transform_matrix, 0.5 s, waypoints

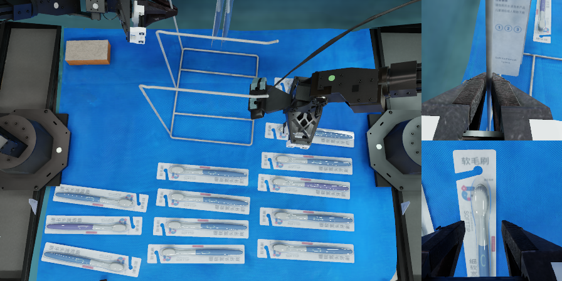R 55 -174 55, -1 -1 -100, 99 -11 -1, 32. L 274 104 175, 8 -96 -25, -100 -8 -1, 2. Camera -162 28 768, 24 -1 -97, 0 -100 1
right matrix: 0.112 0.994 -0.010 0.055 0.994 -0.112 -0.006 -0.174 -0.007 -0.010 -1.000 0.055; gripper: 0.032
left matrix: 0.013 -0.997 0.077 0.274 -0.254 -0.077 -0.964 0.104 0.967 -0.007 -0.254 0.175; gripper: 0.002

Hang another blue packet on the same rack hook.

right matrix: 0.112 0.994 -0.013 0.054 0.993 -0.112 -0.022 -0.179 -0.024 -0.011 -1.000 0.049; gripper: 0.033
left matrix: 0.012 -0.997 0.078 0.275 -0.254 -0.079 -0.964 0.104 0.967 -0.008 -0.254 0.175; gripper: 0.000
